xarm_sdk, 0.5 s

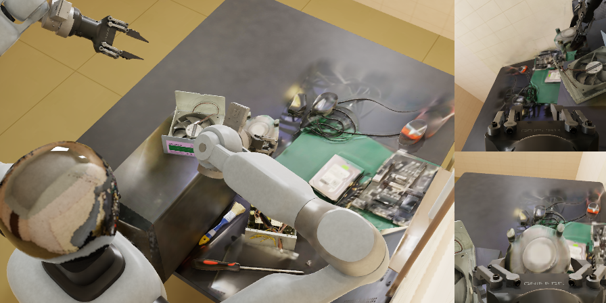R 541 51 388, 71 17 -68, 24 -97 1, 96. L 475 385 517, 60 -59 -54, -79 -35 -51, 45. Camera -145 -450 1473, 44 39 -81, 66 -75 0
right.set_servo_cartesian([540.6, 51.4, 387.6, 178.8, -47.0, 15.0])
right.set_gripper_position(802)
left.set_servo_cartesian([475.2, 384.7, 517.4, -136.9, -42.3, -98.4])
left.set_gripper_position(377)

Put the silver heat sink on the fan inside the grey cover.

right.set_servo_cartesian([495.8, 133.6, 447.9, 180.0, -45.2, 32.0])
right.set_gripper_position(454)
left.set_servo_cartesian([475.1, 384.6, 517.4, -136.9, -42.3, -98.4])
left.set_gripper_position(381)
